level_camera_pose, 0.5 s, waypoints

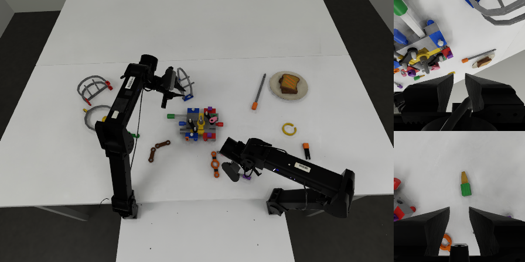R 162 833 352, 8 89 44, 61 30 -73, 29. L -77 750 604, 77 63 12, 19 -41 89, 19. Camera 908, -2 87 49, 100 2 0
R541708338508589544561530427029 L481688401577563512519459589019

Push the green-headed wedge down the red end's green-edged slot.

R542719340541575551577501437029 L481688401577563512519460590018
